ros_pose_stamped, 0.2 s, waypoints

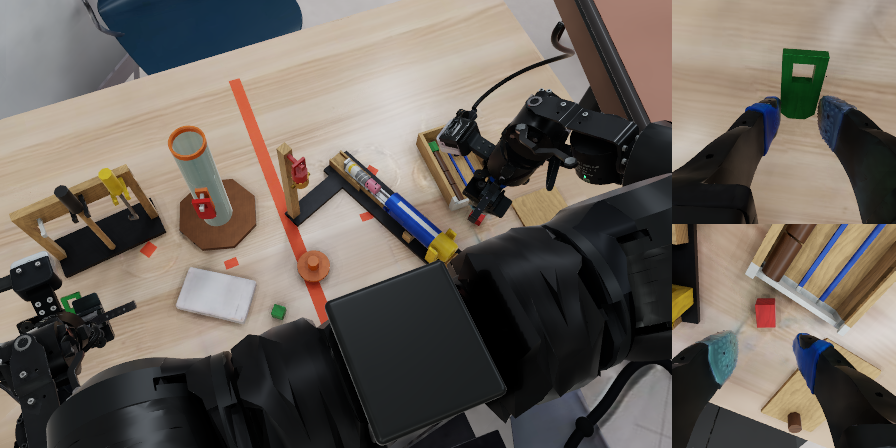R 229 -275 62, 8 4 -100, 54 -84 1, 35. L 265 305 67, 50 7 -86, 7 -100 -4, 24. Camera -46 67 798, 39 -16 -91, -37 -93 0
right_pose: {position: {x: 0.2295, y: -0.2753, z: 0.0616}, orientation: {x: -0.959, y: -0.278, z: -0.046, w: 0.010}}
right_gripper: {position: 0.0354}
left_pose: {position: {x: 0.2653, y: 0.3051, z: 0.0670}, orientation: {x: -0.965, y: -0.029, z: -0.259, w: 0.027}}
left_gripper: {position: 0.0235}

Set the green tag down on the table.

right_pose: {position: {x: 0.2258, y: -0.2739, z: 0.0596}, orientation: {x: -0.957, y: -0.285, z: -0.044, w: 0.011}}
right_gripper: {position: 0.0355}
left_pose: {position: {x: 0.2440, y: 0.3059, z: 0.0556}, orientation: {x: -0.994, y: -0.022, z: -0.109, w: 0.019}}
left_gripper: {position: 0.0000}
